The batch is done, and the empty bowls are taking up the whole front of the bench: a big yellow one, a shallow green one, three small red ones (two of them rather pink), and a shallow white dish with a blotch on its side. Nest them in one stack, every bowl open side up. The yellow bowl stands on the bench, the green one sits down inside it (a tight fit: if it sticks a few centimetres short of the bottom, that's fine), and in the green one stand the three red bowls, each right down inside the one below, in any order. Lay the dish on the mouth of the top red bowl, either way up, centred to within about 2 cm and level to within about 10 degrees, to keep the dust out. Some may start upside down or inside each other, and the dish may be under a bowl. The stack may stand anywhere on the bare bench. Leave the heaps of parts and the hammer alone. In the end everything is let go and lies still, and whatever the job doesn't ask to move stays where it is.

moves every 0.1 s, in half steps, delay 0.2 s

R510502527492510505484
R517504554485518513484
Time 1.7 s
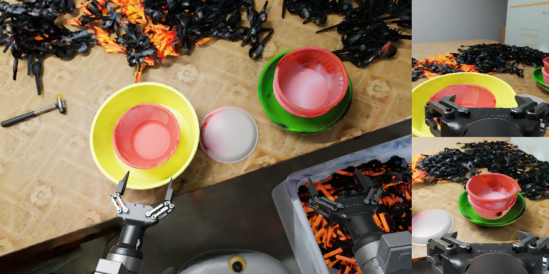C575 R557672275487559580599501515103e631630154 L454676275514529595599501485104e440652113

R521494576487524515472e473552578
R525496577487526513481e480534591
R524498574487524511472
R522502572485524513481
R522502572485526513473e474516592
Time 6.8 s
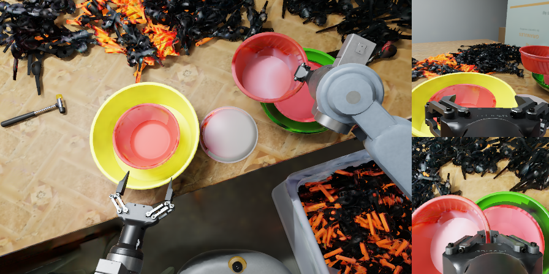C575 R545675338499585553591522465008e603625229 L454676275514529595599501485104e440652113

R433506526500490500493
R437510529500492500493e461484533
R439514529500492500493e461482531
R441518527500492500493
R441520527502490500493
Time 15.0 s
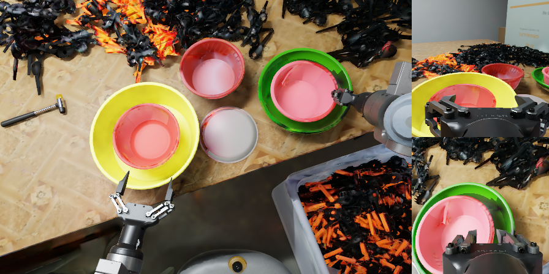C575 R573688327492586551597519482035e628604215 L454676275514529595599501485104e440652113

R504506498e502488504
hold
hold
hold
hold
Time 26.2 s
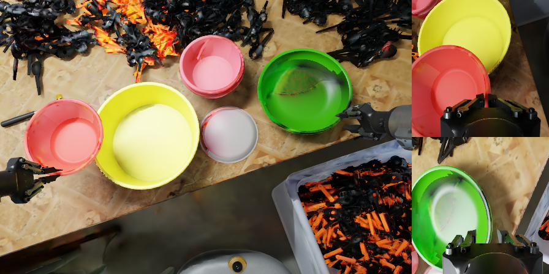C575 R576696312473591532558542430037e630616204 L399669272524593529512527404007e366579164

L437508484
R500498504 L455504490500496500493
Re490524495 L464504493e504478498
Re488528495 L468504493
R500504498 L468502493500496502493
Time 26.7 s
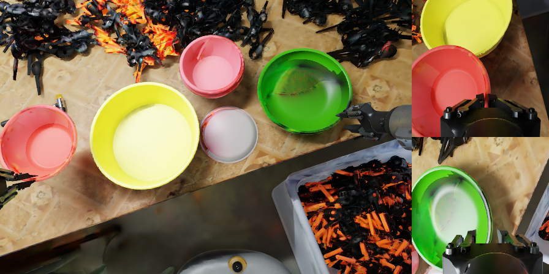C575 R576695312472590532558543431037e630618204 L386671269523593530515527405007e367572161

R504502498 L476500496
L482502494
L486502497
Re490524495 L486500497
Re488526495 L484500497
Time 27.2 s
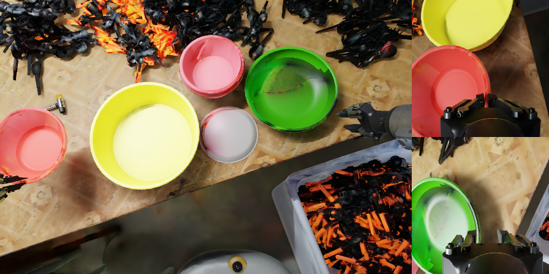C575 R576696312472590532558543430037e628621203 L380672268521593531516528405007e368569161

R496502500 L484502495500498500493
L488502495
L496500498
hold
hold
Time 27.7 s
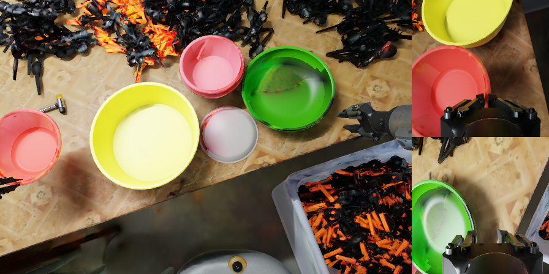C575 R575696312472590532558543430037e627623202 L377672268521593531517528405007e368569161

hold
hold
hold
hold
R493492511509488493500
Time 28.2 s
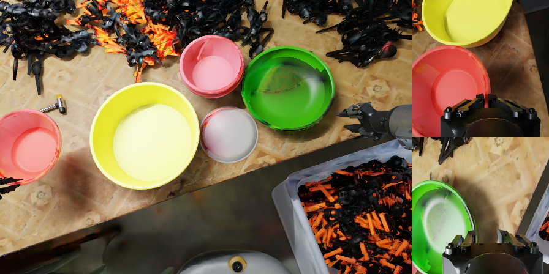C575 R576696312472590532558543430037e627624203 L377672268521593531517528405007e368568161

R486486523519476486500
R480488518513484491500
R483492515511486491500
R486490521513484489500
R482490519513484491500
R487492513508490495500
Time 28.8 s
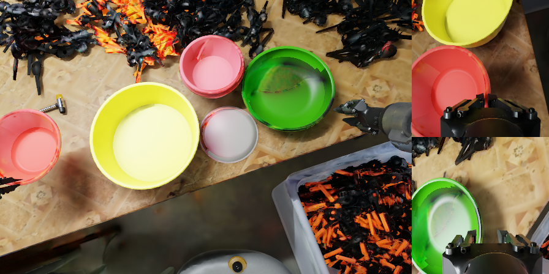C575 R573694316477589539572543446037e627624204 L377672268521593531517528405007e368568161

R489500507504494496500
R491504511504496496500
R489506511504496498500e499490512
R493506511502496498500e501486512
R499504510502496496500
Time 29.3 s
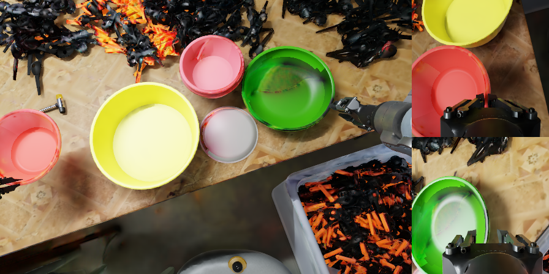C575 R570695319477588542577543453037e626624205 L377672268521593531517528405007e368568161

R499502508
R496500504
R498498502
hold
hold
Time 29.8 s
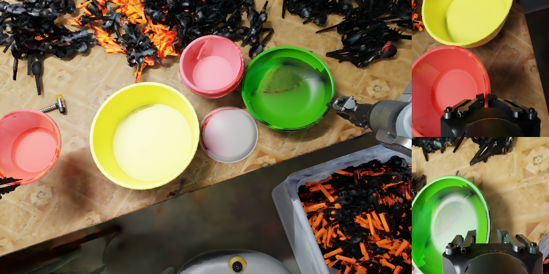C575 R570696320478588543579542454037e625623207 L377672268521593531517528405007e368568161

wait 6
R495518512
R490536521
R486548521
R490548521
R497532514
R500514504
R504502502500500502463e506488503
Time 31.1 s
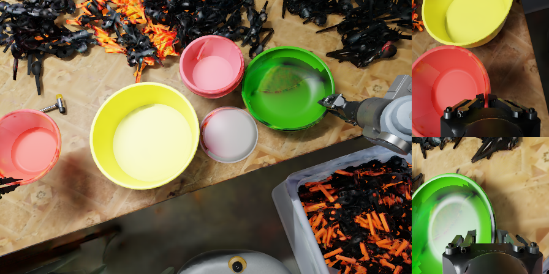C575 R567705325478588543579542455037e621626210 L377672268521593531517528405007e368568161

R502502500500500502463e506488503
R508502501500502500474
R504502500500500500491
R502504496498500500493
R502504496498500500494
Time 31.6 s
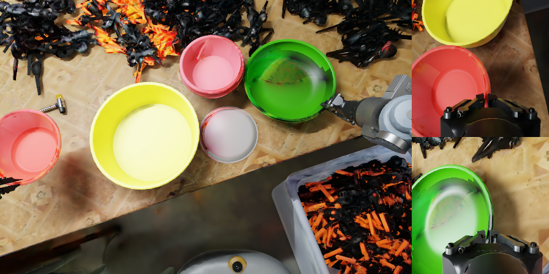C575 R567704326477587544578543455007e621625211 L377672268521593531517528405007e368568161

R502502498500500500494
R502502498500500498494
R529474491
R554446485
R549416492
R518398502
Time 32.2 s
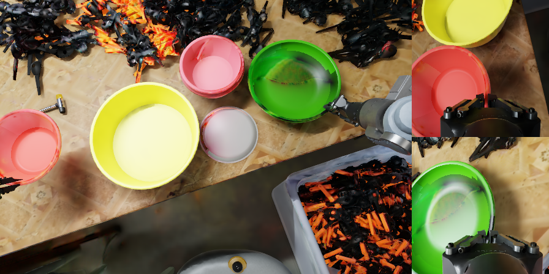C575 R574702323478588542579541454007e623623210 L377672268521593531517528405007e368568161

R460396494
R431400488
R399408481e494484522
R393414478e487488529
R404438477
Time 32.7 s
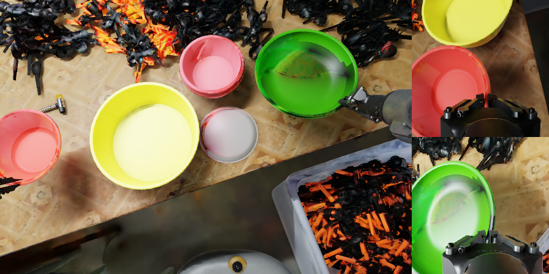C575 R567680319479588542578541453007e627617209 L377672268521593531517528405007e368568161

R415458480
R425474481
R423478481500498500494
R424482479
R423484481
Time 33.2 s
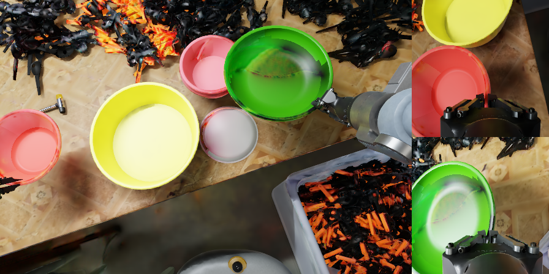C575 R548671313479588542579541453007e623617215 L377672268521593531517528405007e368568161

R425488481
R423488481
R423486481e475488536
R425488481e475480538
R427486481
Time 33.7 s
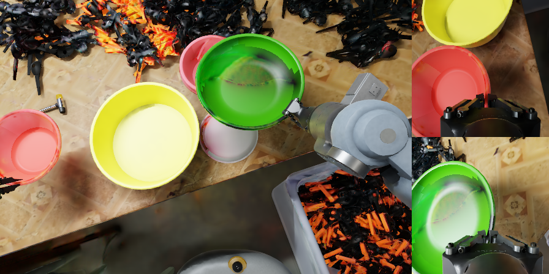C575 R530670308479589541578540453007e615620222 L377672268521593531517528405007e368568161

R426488479
R425490481
R425490481e462480541
R426490479500498500494e462470545
R427488481
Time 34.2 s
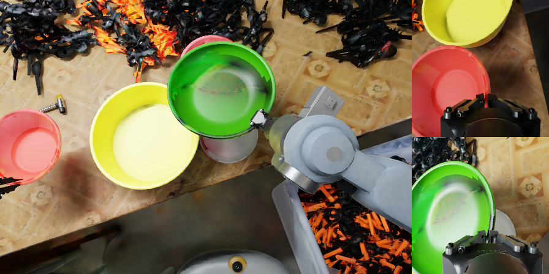C575 R513670302479589541578540453006e607619230 L377672268521593531517528405007e368568161

R427490481
R429494482
R427492483e452466540
R427492481e452454544
R431488486
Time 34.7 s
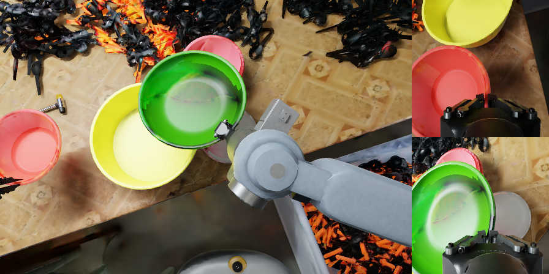C575 R495670296479589540579540453006e595615239 L377672268521593531517528405007e368568161

R429490482502498498494
R429492482e439472533
R435492486e447464529
R458492494
R466496495
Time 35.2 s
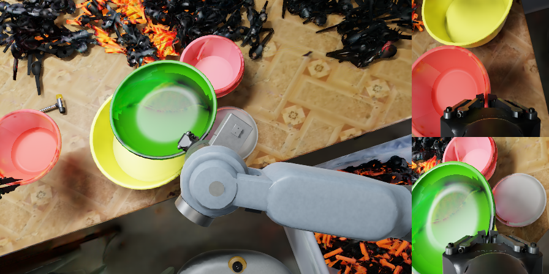C575 R478669291480589541580539454006e583609247 L377672268521593531517528405007e368568161

R464500495
R464500493e471482511
R474500496e477480510
R480496500
R484502499
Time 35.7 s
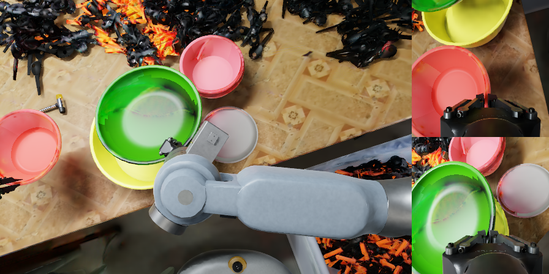C575 R471670289480589541580539454006e576606250 L377672268521593531517528405007e368568161

R488506499
R490510501
R490510499
R490508499
R492502501
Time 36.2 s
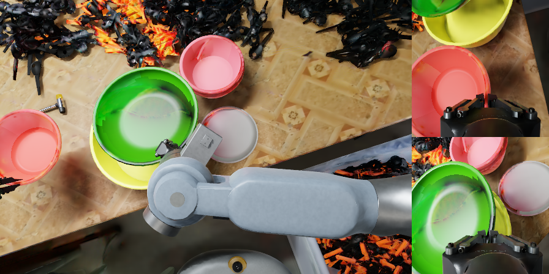C575 R470672289481589541580539454006e574606250 L377672268521593531517528405007e368568161

R494498501
R494496501
R494496501
R494496501
R494494501
R496496500
R496498500
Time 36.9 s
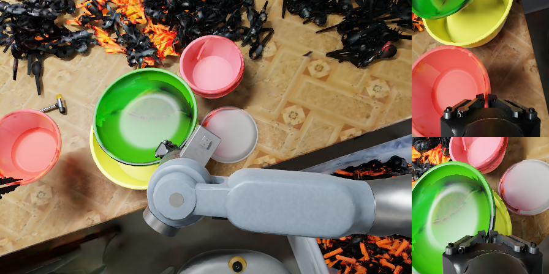C575 R469673289480589541580539454006e573607250 L377672268521593531517528405007e368568161

R498498500
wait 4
R498508500502484498494
R498518500504468498494
R504546498502466496494
R506564497502468496494
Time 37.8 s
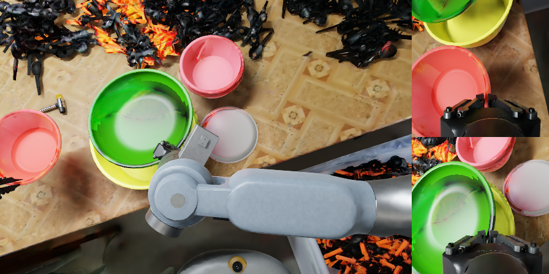C575 R467674289475588541585540465006e575608249 L377672268521593531517528405007e368568161

R504574496500482496494
R510576501
R502558498
R502542496
R500524500e497524492
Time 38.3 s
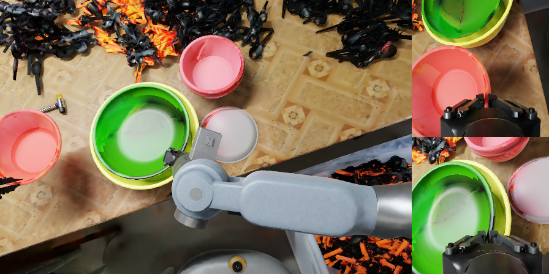C575 R468690289471588538590538478006e578612247 L377672268521593531517528405007e368568161

R502518498e497520492
R500510498
hold
R496498502500500500514
R490496501500500500511
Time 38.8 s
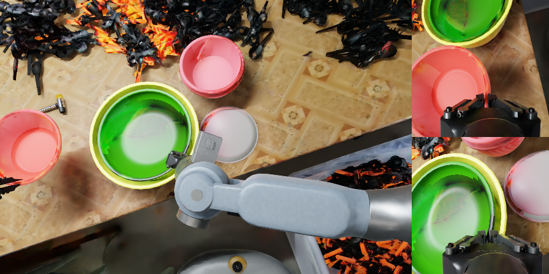C575 R468693289472588538590538478006e578616246 L377672268521593531517528405007e368568161

R499480494500500498518
R509466487500500498511
R516448479500500500531
R520440476498500500526
R512460483500500500517
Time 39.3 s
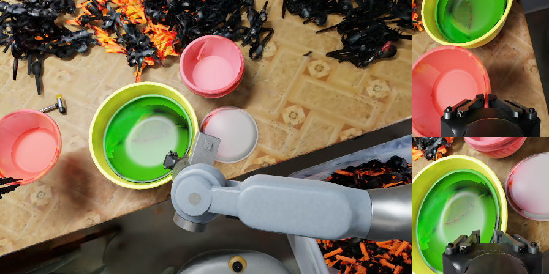C575 R469687287472588538590538478032e578614246 L377672268521593531517528405007e368568161

R503486494500500500505
R504502498
R504504498
R504504498
R504504498
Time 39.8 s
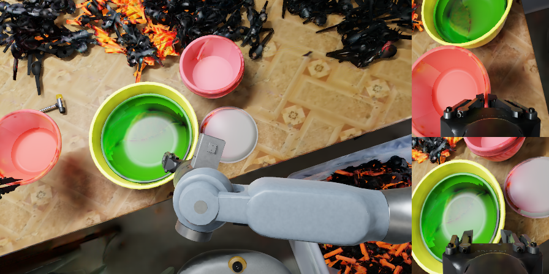C575 R470682285472588538590538478049e582611246 L377672268521593531517528405007e368569161

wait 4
R525486492500500500509 L528500506500502498493
R550472484502498500509 L557498513498506498493
R561470487502498502519 L577498517498510498493
R561476487500498502515 L577498519500510498493
R563482492500500502523 L575498517500508498493
R563480492502500502516 L575498517500508498493
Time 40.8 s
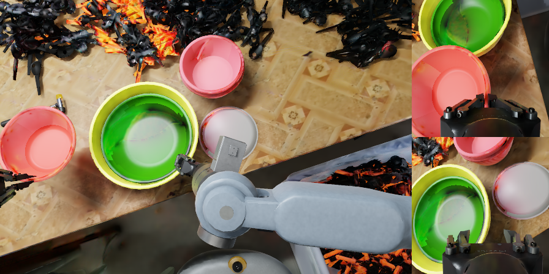C575 R483679282472589537590537478068e593608243 L389672270523593529513526404007e367574163

R563482490502498502522 L575498517500508498493
R563482490502498502515 L575498517500508498493
R563482492502500500516 L575498517502510498493
R563482492502500500509 L575498519502510498493
R563482492502498502506 L573498517500508498493
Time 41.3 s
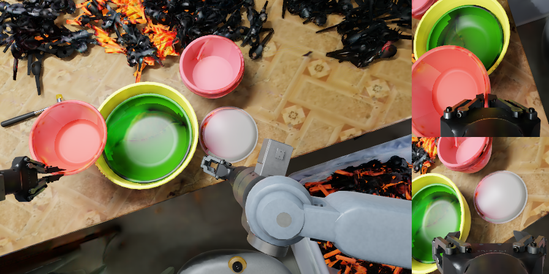C575 R501676280472589537590537478097e609605234 L407672274526593527507526404007e366586168

R565482492 L575496517500508496493
R539486495e533502465 L573496519500508496493
R510490499e511508485 L571498518500508498493
R498498498 L545498510
L539498508502504498493
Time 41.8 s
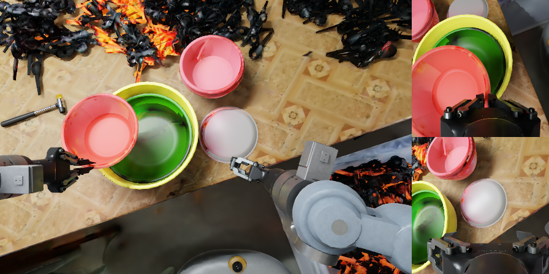C575 R513673278471588538590538479102e621602225 L424672279529592525501525403007e368600176

L537498509502504498493
L543500508500506498493
L530500507
L526500506500504500493
L522500504
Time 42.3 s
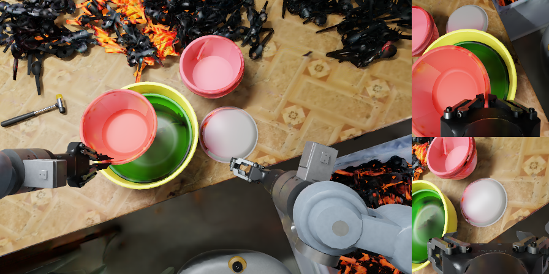C575 R513673278471588538590538479102e621603225 L433672280531592524498526403007e370606181

L520500504
L516500503
L518502504500502498493
L518502504e501492512
L516500503e499488512
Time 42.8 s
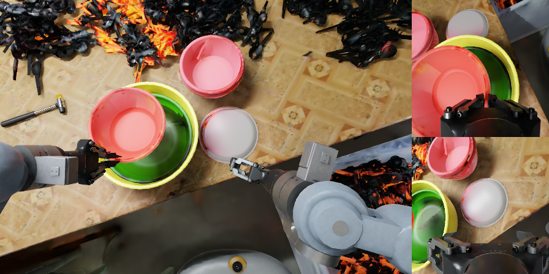C575 R513673278471588538590538479102e621603225 L437672281532592524496526404007e371609184

L506498503
L504498502
hold
hold
L506528499500502502493
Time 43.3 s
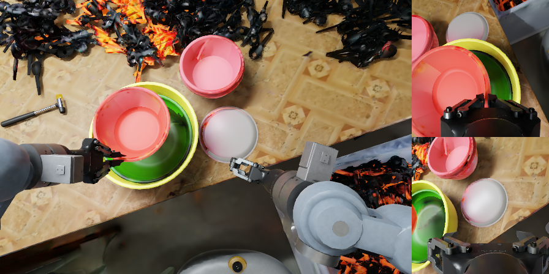C575 R513673278471588538590538479102e621603225 L439672282532592523496526403007e371608185

L510554497502502504493
L509572493
L504570496
L500570498
L498566498
L498544498
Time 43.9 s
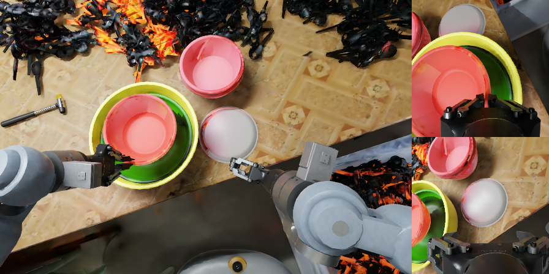C575 R513673278471588538590538479102e621603225 L441687282531592524495527404007e372612185

L498530498
L498528502
L500528498
L500522500
L500510502500500500514
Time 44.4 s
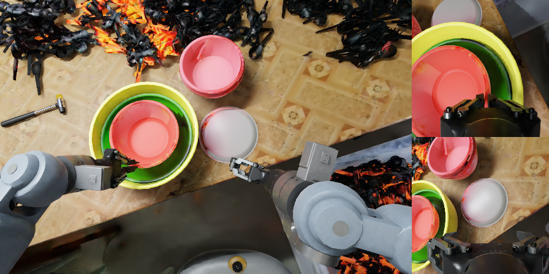C575 R513673278471588538590538479102e621603225 L440696281531592524495527404007e373615185

L498506500500500500513
L500502500500500502511
hold
hold
hold
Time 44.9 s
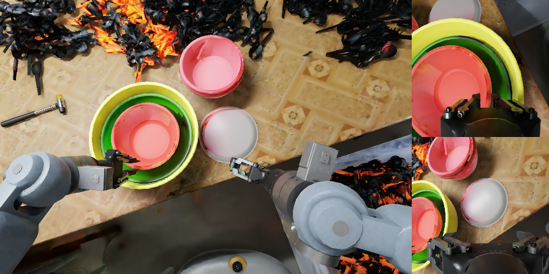C575 R513673278471588538590538479102e621603225 L440697282530592524495527404019e373615185

hold
L493476491
L483450486
L486460495
L498486500
hold
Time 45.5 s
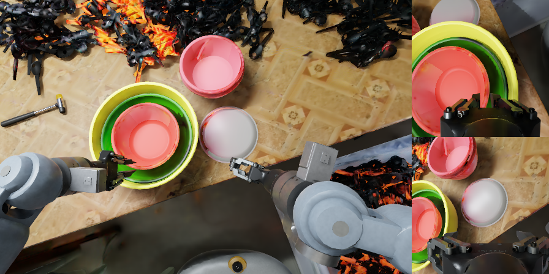C575 R513673278471588538590538479102e621603225 L438691280530592524495527404019e373613185

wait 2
L516476520498498498505
L533450539498496498505
L543458558500496500508
L543482558500496502505
L548496552500498500507
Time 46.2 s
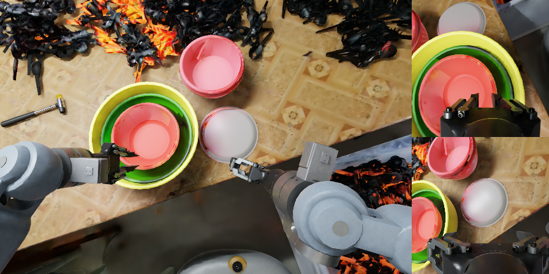C575 R513673278471588538590538479102e621603225 L444685286530593523497525403025e376615191

L543496554500498500505
L543496554500498502508
L543496556500498502505
L543496556500498500508e535498561
L541498556500496500506e535492559
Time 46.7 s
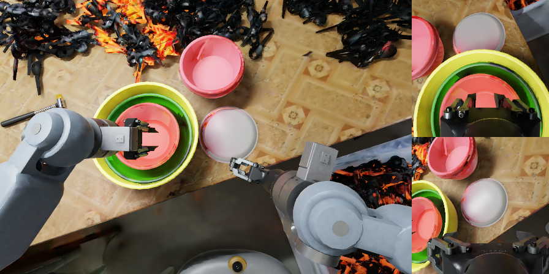C575 R513673278471588538590538479102e621603225 L457684299529593523497525403035e385622207

L541496556500496502508
L543496554500498502505
L543496554500498502506
L541498556
L541498554498496502500e547482554
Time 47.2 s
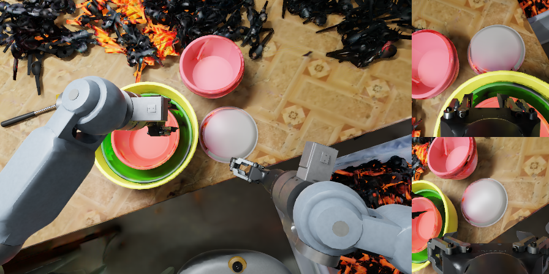C575 R513673278471588538590538479102e621603225 L470683312528593523498524403045e396622221

L538498552e544478550
L519496536
L515500529
L519502532
L525500530
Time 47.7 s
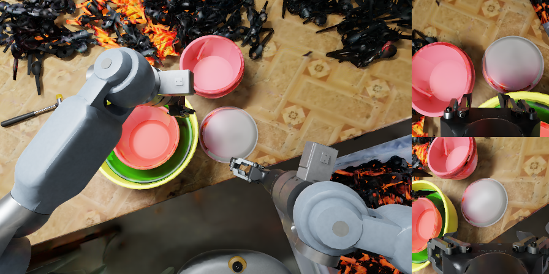C575 R513673278471588538590538479102e621603225 L479683322527594522500523403047e406619232

L514500525
L508506521e513484515
L507508517e509484513
L503508512
L505508510
